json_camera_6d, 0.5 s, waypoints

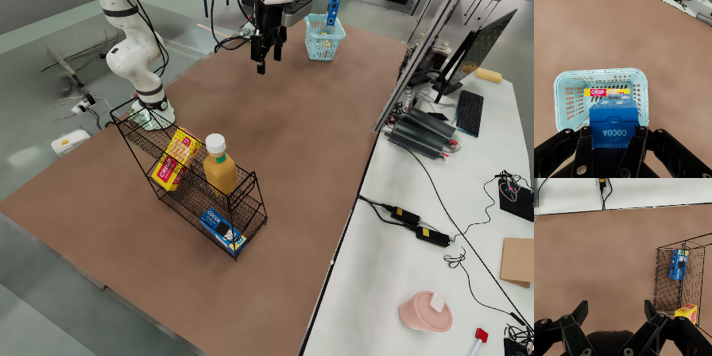R 7 -331 718, 0 63 78, -52 66 -53, 89. L 396 -1067 1422, 6 59 81, 1 81 -59, 55. Camera 865, 7 -58 -81
{"right": {"position": [0.007, -0.331, 0.718], "rotation": [0.852, 0.404, -0.332, -0.523, 0.664, -0.534], "gripper": 0.089}, "left": {"position": [0.396, -1.067, 1.422], "rotation": [0.998, -0.039, -0.042, 0.007, 0.808, -0.588], "gripper": 0.055}}

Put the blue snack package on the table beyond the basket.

{"right": {"position": [0.007, -0.331, 0.718], "rotation": [0.852, 0.404, -0.332, -0.523, 0.664, -0.534], "gripper": 0.089}, "left": {"position": [0.566, -0.924, 1.362], "rotation": [0.957, 0.119, -0.265, -0.260, 0.762, -0.593], "gripper": 0.014}}
